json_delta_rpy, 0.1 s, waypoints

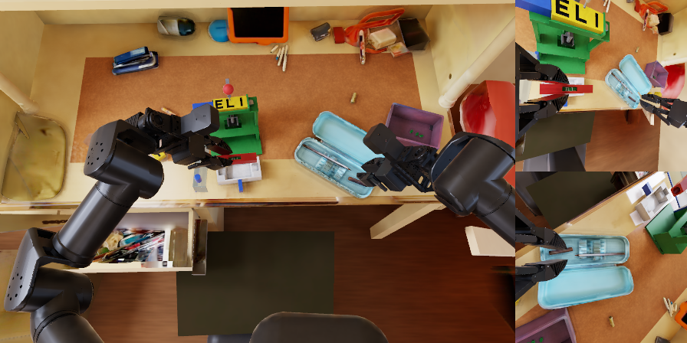R 459 -215 63, 26 32 -91, 81 -59 3, 17. L 484 127 124, 4 -60 -80, -100 -7 0, 19. Camera 150 58 974, 33 -1 -94, -2 -100 0

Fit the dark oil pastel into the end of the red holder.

{"right": {"position": {"x": -14.1, "y": -5.7, "z": -12.0}, "rotation": {"roll": -2.5, "pitch": 3.8, "yaw": 7.5}}, "left": {"position": {"x": -0.7, "y": 0.1, "z": 0.5}, "rotation": {"roll": 0.0, "pitch": 0.1, "yaw": 0.0}, "grip": 0.00}}
